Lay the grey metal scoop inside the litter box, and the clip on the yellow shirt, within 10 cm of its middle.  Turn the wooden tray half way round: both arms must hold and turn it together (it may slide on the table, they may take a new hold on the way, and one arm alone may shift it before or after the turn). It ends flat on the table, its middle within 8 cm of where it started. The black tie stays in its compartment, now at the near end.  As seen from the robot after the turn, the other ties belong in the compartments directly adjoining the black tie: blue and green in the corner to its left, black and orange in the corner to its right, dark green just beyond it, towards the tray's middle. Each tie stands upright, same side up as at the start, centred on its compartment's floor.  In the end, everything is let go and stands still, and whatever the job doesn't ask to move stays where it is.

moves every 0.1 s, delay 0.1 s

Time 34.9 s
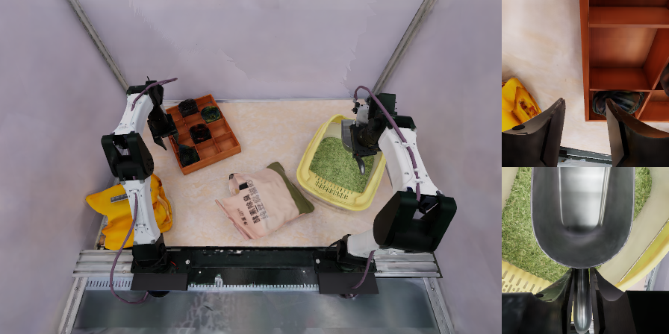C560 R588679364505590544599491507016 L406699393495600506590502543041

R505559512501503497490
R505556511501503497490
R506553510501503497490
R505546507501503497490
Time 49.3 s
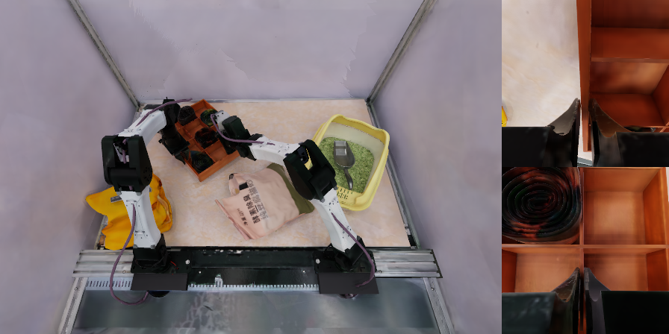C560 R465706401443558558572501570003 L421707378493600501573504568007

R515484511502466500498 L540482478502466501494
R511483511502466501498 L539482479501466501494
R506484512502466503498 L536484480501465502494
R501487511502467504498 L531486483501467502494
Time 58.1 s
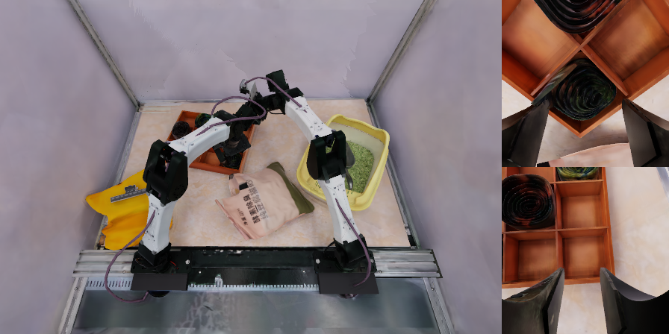C560 R487688421418553522526499597039 L469702382474590536584502554078

L498521499
L498519500499500500492
L498518499499500500492
L496518498498500501494
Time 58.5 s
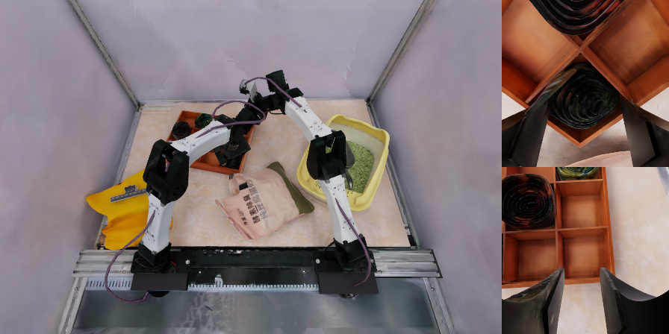C560 R487688421418553522526499597039 L469705382474590536584502554074

L495519495
L495517496
L495516496
L496514497
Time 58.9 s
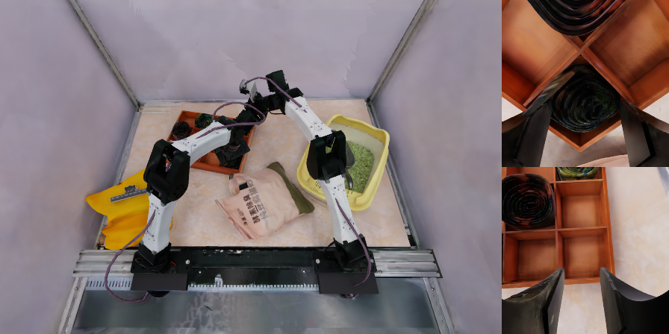C560 R487688421418553522526499597039 L469707382474590536584502554071

L496514497
L496514497
L496513497
L496512497
L496512497
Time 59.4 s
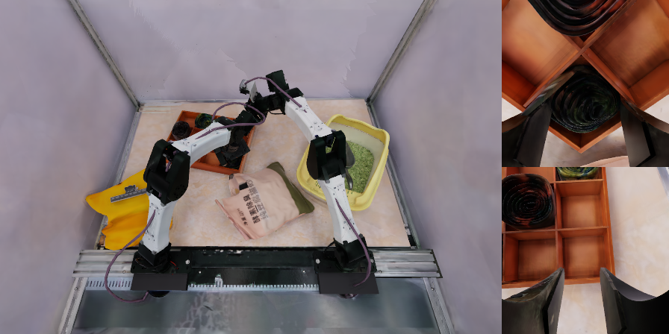C560 R487688421418553522526499597039 L468707382474590536584502554071

L496512497
L496512497
L496512497
L496512497
L496512497
L497512497
L497512497
L496512497
L497506495497499501506
L497499493496499502506
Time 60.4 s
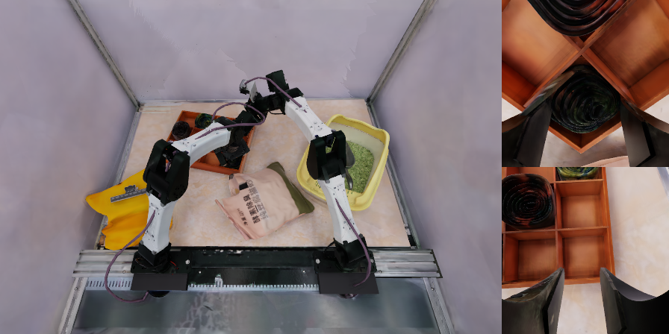C560 R487688421418553522526499597039 L468707382474589537584502554072

L499497495497499501505
L500496496
L500496497
L501496497
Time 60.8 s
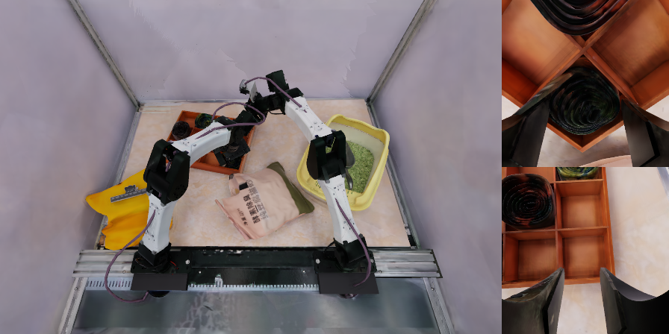C560 R487688421418553522526499597039 L468707382474590536584503554076

L501496497
L501496498
L501496498
L501496498
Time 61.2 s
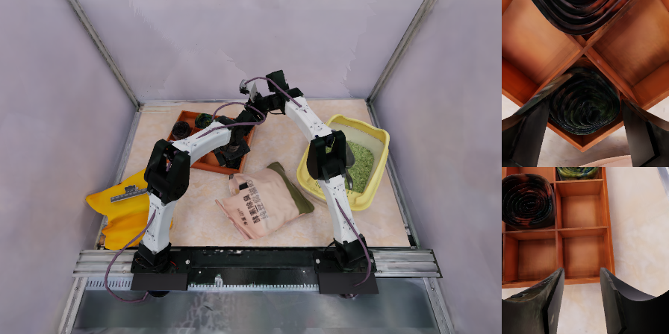C560 R487688421418553522526499597039 L468707381473590535584504554076

L501496498
L502497499
L502498499
hold
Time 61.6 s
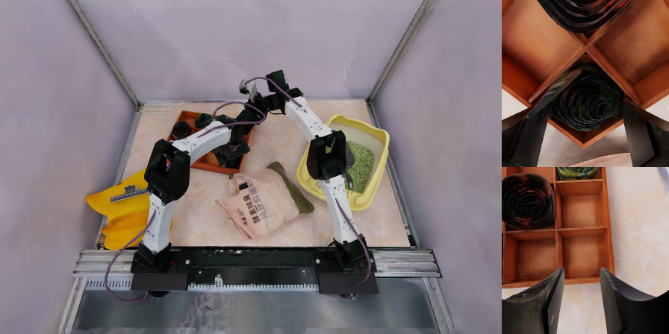C560 R487688421418553522526499597039 L468706381473590534584505555076

hold
L501499502
L501499502
L501499502
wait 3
L501502502501501499500
L502505502
L502506502
L500508500
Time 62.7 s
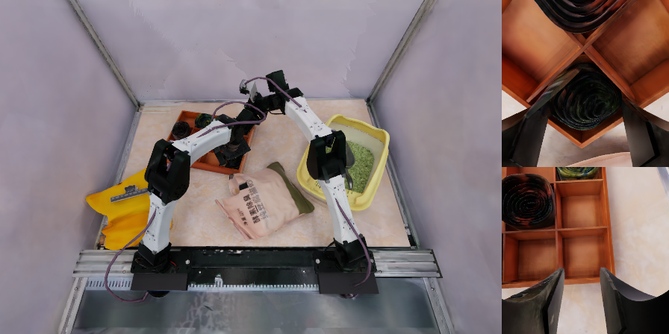C560 R487688421418553522526499597039 L468706381473590534584504555076

L498510499
L497512498
L496513496
L496513496
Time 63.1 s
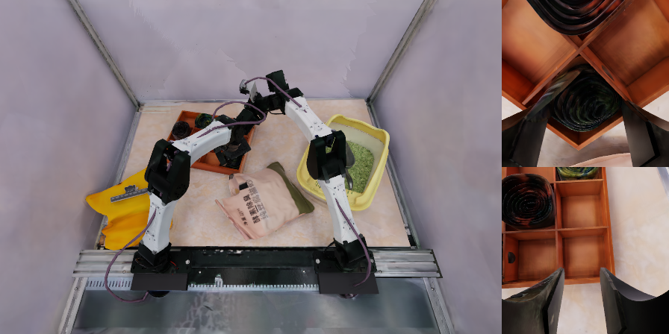C560 R487688421418553522526499597039 L469707382474590535584502555076

L496512496
L495512495
L496512496
L497510496
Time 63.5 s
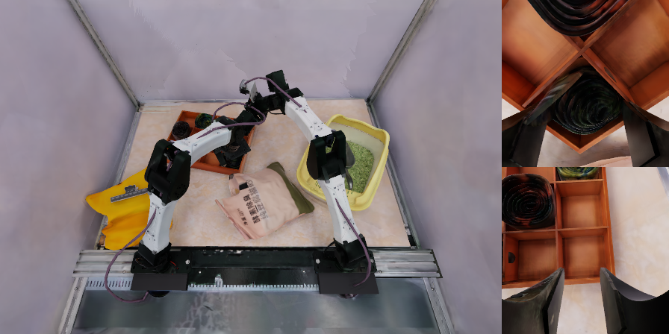C560 R487688421418553522526499597039 L468708382474590535583503555076

L498508496
L498508496
L498508496
L499507497
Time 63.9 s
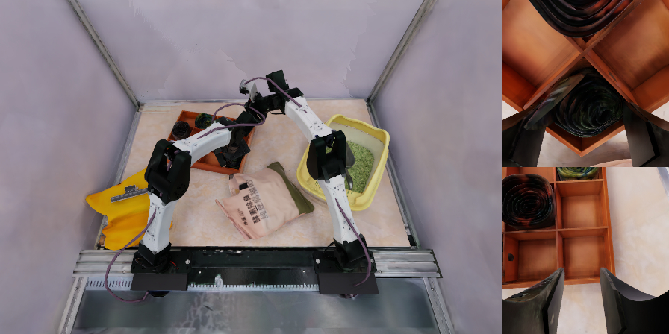C560 R487688421418553522526499597039 L468709382473590535583503555076

L500504497
L501501498
L501501498
L501501498
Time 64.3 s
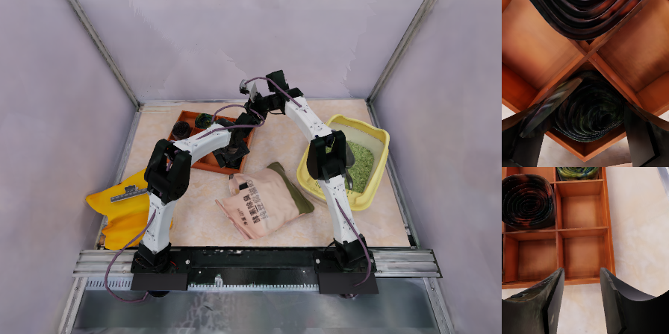C560 R487688421418553522526499597039 L467710381473590535584504555076

L501501498
L501501498
L501501498
L501500498
L501500498
L501501498
hold
L500500498499500500460
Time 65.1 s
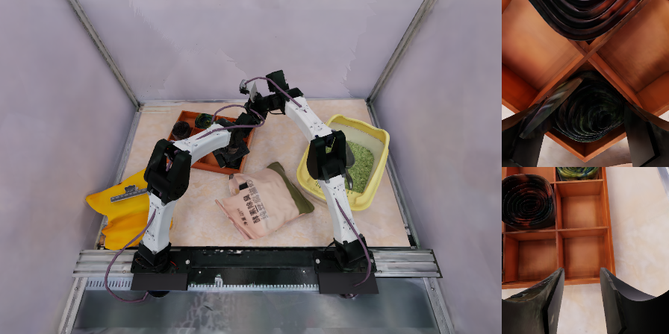C560 R487688421418553522526499597039 L467710381473590535584504554076

L500500498499500500460
L499500499500499501460
L498499500500499502460
L497499501500499502460
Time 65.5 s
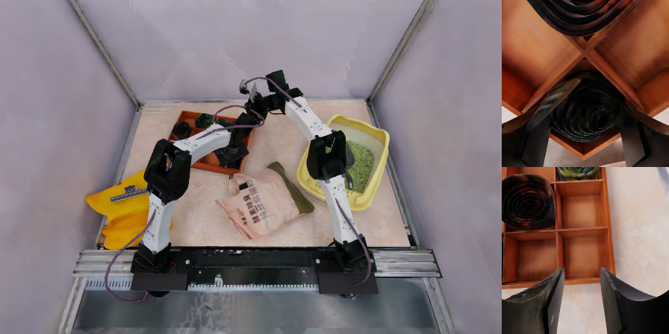C560 R487688421418553522526499597039 L468710381475590534584503554065

L496499501501499502460
L494495498499499503490
L493490494497499504490
L493479494497499504490
L493468495498499503490
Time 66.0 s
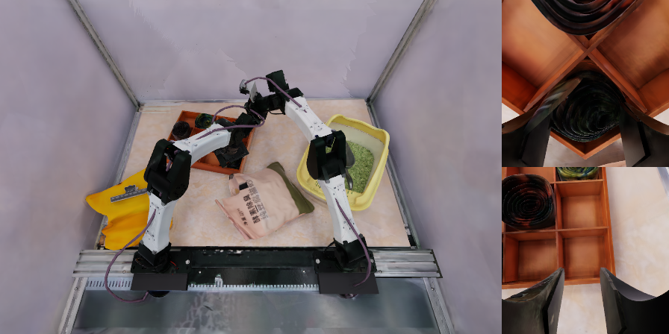C560 R487688421418553522526499597039 L468710380474591533584504554065

L495459497
L495453499
L497448502502499501490
L497445506504499500490
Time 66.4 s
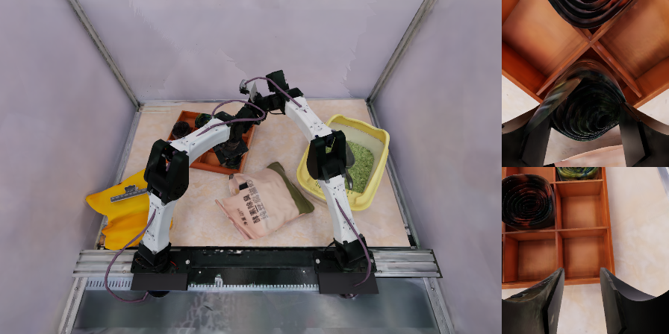C560 R487688421418553522526499597039 L468702380473591531584507554065

L482454514507499499490
L467465521508500498490
L448476522507499499490
L436478526508499499490
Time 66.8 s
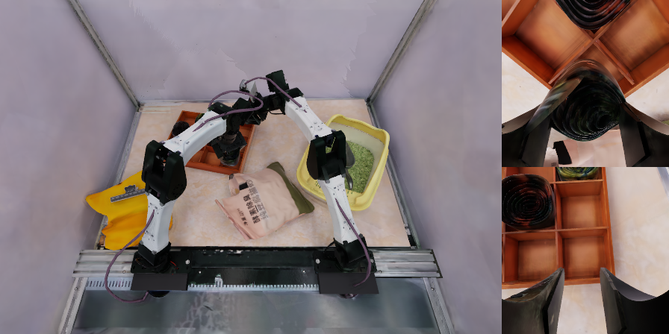C560 R487688421418553522526499597039 L464695381474592530584506554065

L435479526509500499490
L439480525509502499490
L442482524508503500490
L442483523507504501490
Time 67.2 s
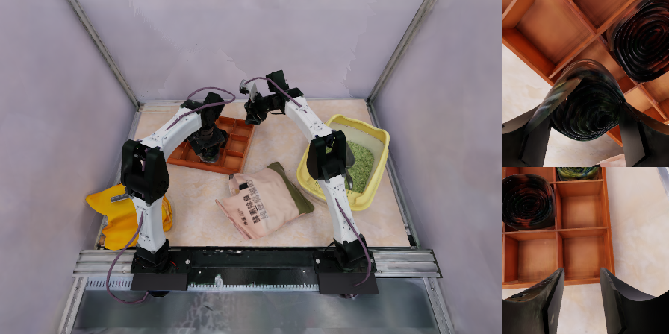C560 R487688421418553522526499597039 L444694384473592528582506557065

L453487532505504501490
L464489540504503501490
L484491551504503501490
L498498557504503502490
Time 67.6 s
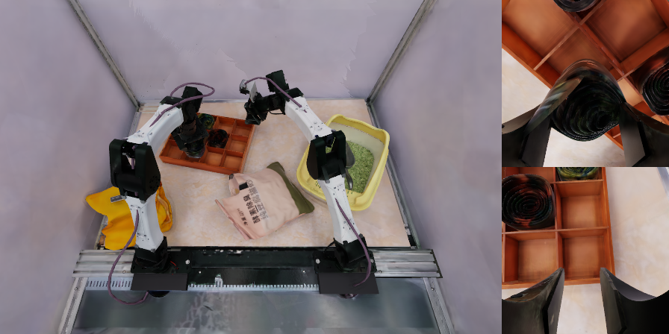C560 R487688421418553522526499597039 L430693391474592529583505556065

L502504548502503502490
L501505539502501502490
L499499529503501502490
L498493525505500502490
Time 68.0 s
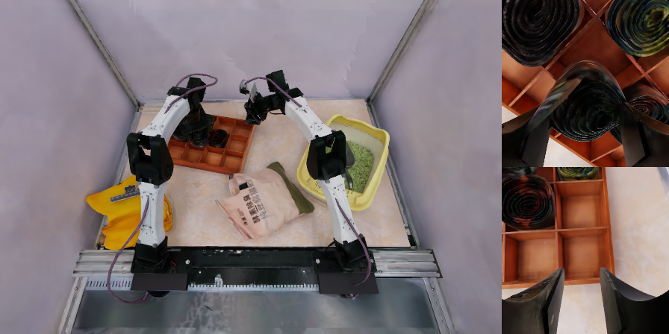C560 R487688421418553522526499597039 L432697406476592530584505554065

L496490517505500502490
L495489512505500502490
L494490509505500502490
L494490509505500502490
